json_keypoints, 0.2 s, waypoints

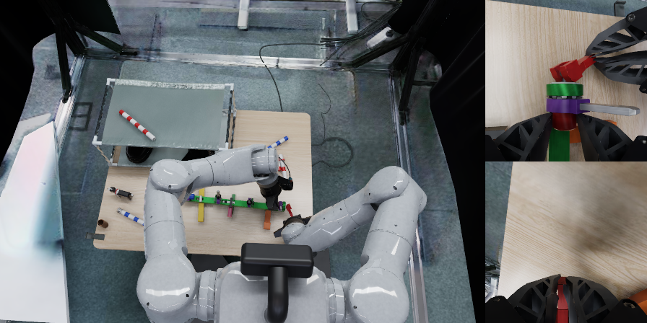R 292 -110 40, 49 -5 -87, -37 89 -26, 8. L 334 -47 56, -27 -27 -92, -96 5 27, 21. Camera -23 53 1304, 38 2 -92, 5 -100 0
{"right": {"points": [233.5, -103.9, 144.9, 297.6, -122.3, 44.1, 287.1, -97.1, 36.8]}, "left": {"points": [366.8, -15.5, 167.1, 314.5, -46.5, 61.7, 353.7, -48.4, 50.7]}}

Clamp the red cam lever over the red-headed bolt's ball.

{"right": {"points": [232.3, -98.9, 143.3, 294.5, -114.0, 41.4, 289.3, -95.1, 37.4]}, "left": {"points": [366.5, -15.5, 167.3, 320.2, -46.7, 60.1, 347.6, -48.1, 52.4]}}
